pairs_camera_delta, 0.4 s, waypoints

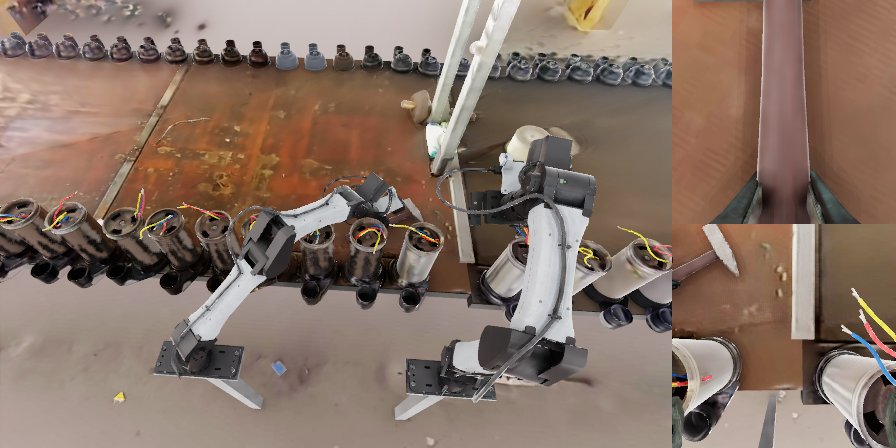R 343 -21 742, 3 11 99, 100 4 -4, 98. L 147 2 1076, 50 26 83, 44 75 -50, 20. Camera 903, 0 -57 -82

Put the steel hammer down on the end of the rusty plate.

L: position x=-9 y=+25 z=+17 rotation rx=-3.2 ry=-2.5 rz=+2.3 grip=+29
